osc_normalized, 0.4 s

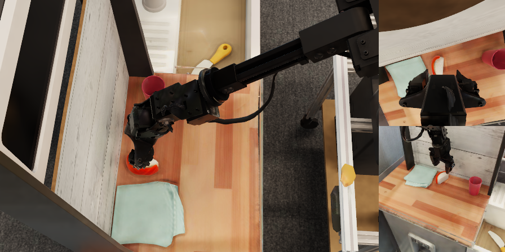R 413 79 79, 25 -1 -97, -24 -97 -5, 48. Camera 317 322 782, 4 -37 -93, -100 -10 0

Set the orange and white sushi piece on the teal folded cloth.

[0.040, 0.044, -0.145, -0.020, 0.082, -0.018, -1.00]
